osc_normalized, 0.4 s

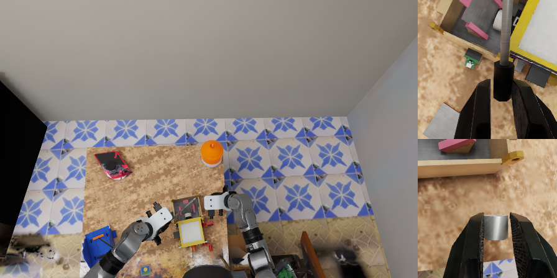R 349 -27 63, 31 52 -80, 93 1 37, 19. L 254 140 112, 31 -43 -85, -82 -57 -1, 14. Camera 73 13 1146, 44 -3 -90, -3 -100 2

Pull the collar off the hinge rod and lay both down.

[0.009, -0.044, -0.143, -0.009, 0.429, -0.235, 1.00, 0.000, 0.000, 0.000, 0.000, 0.000, 0.000, 1.00]
